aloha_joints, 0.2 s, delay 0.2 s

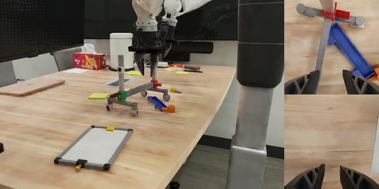R joints 28 -26 -41 -107 20 30 54, 428 -275 161, 21 3 -98, 97 8 21, 19. L joints -8 -53 22 -107 -47 59 -40, 366 69 131, 1 -9 -100, -100 -1 -1, 30. Camera 28 880 294, 39 -88 -27, -91 -40 0
[-0.143, -0.927, 0.391, -1.867, -0.818, 1.027, -0.699, 0.38, 0.489, -0.458, -0.718, -1.869, 0.343, 0.527, 0.948, 0.24]

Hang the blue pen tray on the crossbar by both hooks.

[-0.203, -0.806, 0.526, -2.182, -1.994, 0.860, 0.461, 0.38, 0.489, -0.458, -0.718, -1.869, 0.343, 0.527, 0.948, 0.23]
